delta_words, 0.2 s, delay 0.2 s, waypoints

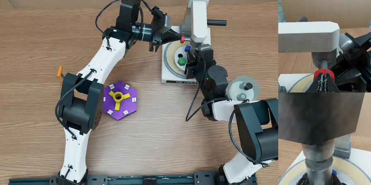R 199 778 431, -26 20 95, 97 0 26, 18. L 130 681 434, 99 15 -7, -7 3 -100, 0. Camera 903, 1 94 33, 100 -1 0

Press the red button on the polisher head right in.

R close 18 L right 24 down 8 near 10 tipnear 2 tipleft 1
